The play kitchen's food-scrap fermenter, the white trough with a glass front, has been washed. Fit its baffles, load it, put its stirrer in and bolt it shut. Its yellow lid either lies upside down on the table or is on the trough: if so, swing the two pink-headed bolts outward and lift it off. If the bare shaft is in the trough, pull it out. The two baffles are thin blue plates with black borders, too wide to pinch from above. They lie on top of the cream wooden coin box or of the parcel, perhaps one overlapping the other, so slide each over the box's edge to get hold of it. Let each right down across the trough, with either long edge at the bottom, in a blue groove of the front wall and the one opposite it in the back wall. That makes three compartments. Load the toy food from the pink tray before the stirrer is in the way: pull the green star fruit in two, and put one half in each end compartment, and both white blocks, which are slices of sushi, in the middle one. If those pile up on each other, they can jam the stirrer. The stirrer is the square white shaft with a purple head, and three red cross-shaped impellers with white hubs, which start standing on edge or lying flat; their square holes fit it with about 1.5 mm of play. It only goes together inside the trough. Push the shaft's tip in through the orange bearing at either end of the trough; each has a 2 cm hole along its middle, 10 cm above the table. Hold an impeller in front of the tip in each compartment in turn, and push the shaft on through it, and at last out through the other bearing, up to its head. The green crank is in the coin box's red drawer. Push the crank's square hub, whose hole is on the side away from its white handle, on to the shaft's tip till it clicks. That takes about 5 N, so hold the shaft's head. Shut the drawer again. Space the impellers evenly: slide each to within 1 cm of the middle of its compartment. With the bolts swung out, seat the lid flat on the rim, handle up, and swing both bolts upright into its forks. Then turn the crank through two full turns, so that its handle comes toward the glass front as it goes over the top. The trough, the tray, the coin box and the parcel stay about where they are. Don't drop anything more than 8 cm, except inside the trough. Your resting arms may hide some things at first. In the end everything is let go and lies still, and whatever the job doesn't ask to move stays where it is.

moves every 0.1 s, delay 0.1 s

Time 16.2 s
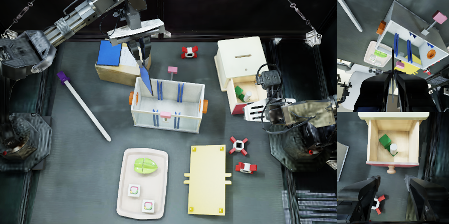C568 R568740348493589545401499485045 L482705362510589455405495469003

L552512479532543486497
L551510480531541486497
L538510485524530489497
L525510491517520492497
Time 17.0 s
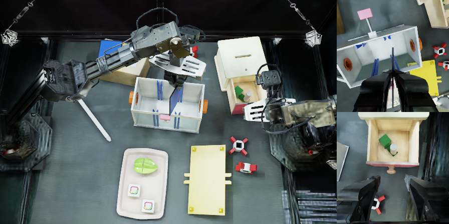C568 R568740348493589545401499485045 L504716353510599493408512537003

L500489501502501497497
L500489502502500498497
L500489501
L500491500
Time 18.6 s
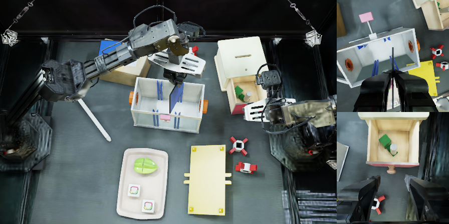C568 R568740348493589545401499485045 L504713354512599496408513538003

L500503500
L499503501
L500502500
L499503501
L500502500
hold
L500495502509499496497
L502490504518498492497
L502492503521498488497
L502502500520499489497
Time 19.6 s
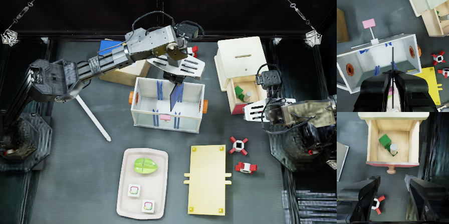C568 R568740348493589545401499485045 L504714355516598508408512537003

L501506502513499493497
L499502502506500497497
L498497503503500498497
L499494504
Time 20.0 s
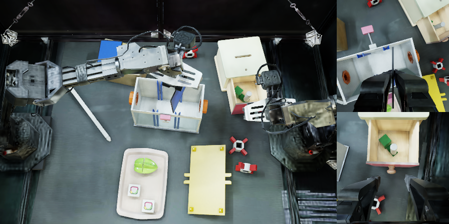C568 R568740348493589545401499485045 L505716355522595521409513539003

L499494504
L499494503
L499496502
L499497502
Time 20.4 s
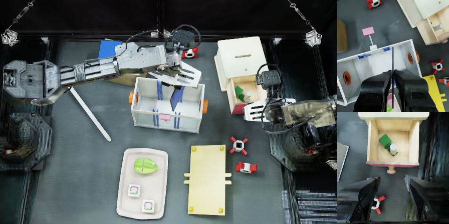C568 R568740348493589545401499485045 L505715355523595522409513539003

hold
hold
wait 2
L499501501499496500497
L499501501499491500497
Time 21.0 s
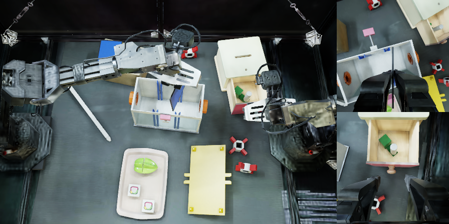C568 R568740348493589545401499485045 L505715355524595522409514539003

L499501501499489501497
L500502500500489501497
L502503499500489500497
L503506498500490501497
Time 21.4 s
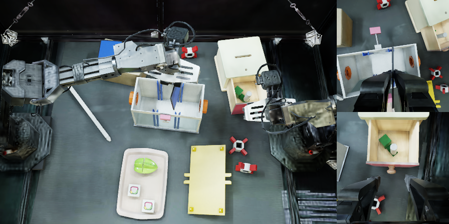C568 R568740348493589545401499485045 L503714356521595525404514525003

L504507497499490501497
L503508496499490501497
L504514496500494502497
L505518496500498503497
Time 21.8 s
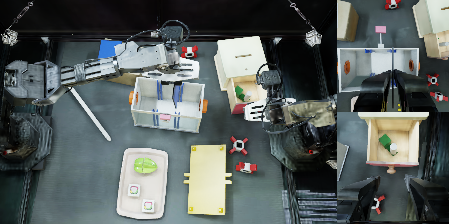C568 R568740348493589545401499485045 L503714357518595527402515511003

L506526496500501505497
L507530497501501507497
L507534496501501508497
L507536495501501508497
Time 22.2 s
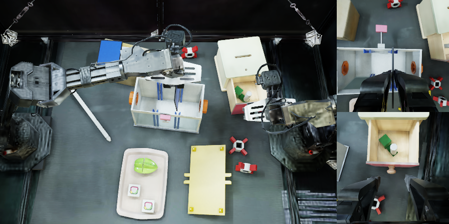C568 R568740348493589545401499485045 L504718357514595528401512511003

L507545496500501510497
L505548500500500511497
L502555508500498509497
L501559513500497506497
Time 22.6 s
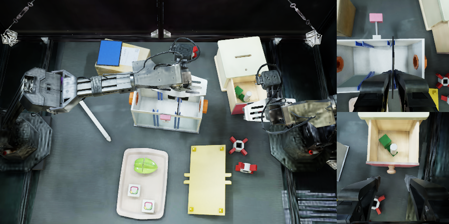C568 R568740348493589545401499485045 L506726352509596528401505514003

L500500500500500500497
L500500500
L499499500
hold
